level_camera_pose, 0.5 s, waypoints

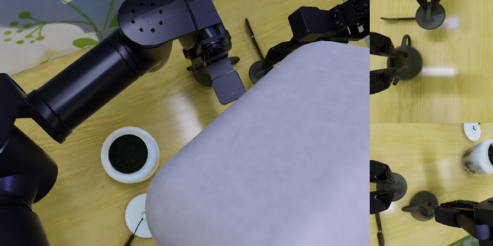R 180 767 243, -51 85 -13, -24 0 97, 9. L 56 781 266, 12 99 7, -92 14 -38, 19. Camera 879, 0 99 16, 100 0 0
R545692311449585487476500597009 L514695317512599507408514462019

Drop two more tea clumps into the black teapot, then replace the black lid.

R545692311449585487477500597000 L515703318513599506409514461014
